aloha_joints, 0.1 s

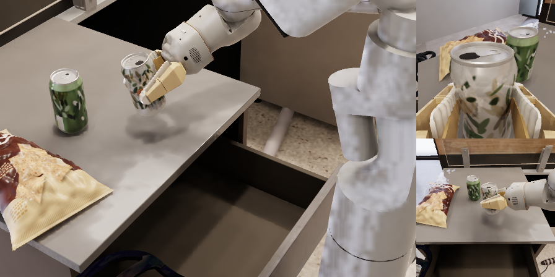R joints -8 5 19 100 64 48 -77, 501 -51 100, 43 81 -39, 85 -51 -12, 61. Camera -108 744 777, 38 -68 -63, -87 -49 0
[-0.140, 0.092, 0.330, 1.743, 1.123, 0.831, -1.337, 0.38]

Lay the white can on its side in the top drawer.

[-0.142, 0.017, 0.350, 1.794, 1.074, 0.811, -1.236, 0.34]
